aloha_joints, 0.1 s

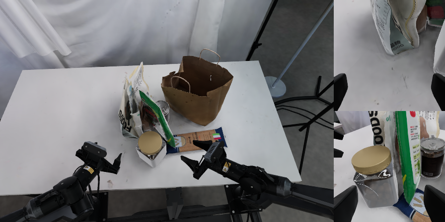R joints 61 42 -5 29 -16 -16, 147 -97 189, 58 76 -30, 75 -64 -16, 75. L joints -62 32 -13 48 44 -55, 180 222 154, 74 -24 -63, -43 -89 -17, 100. Camera -100 -9 905, 51 -1 -86, -6 -100 -2
[-1.079, 0.565, -0.223, 0.841, 0.768, -0.968, 1.00, 1.057, 0.735, -0.092, 0.509, -0.280, -0.278, 0.75]

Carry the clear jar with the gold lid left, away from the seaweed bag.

[-1.181, 0.634, -0.240, 0.899, 0.805, -1.023, 1.00, 1.324, 0.930, -0.131, 0.823, -0.519, -0.513, 0.66]
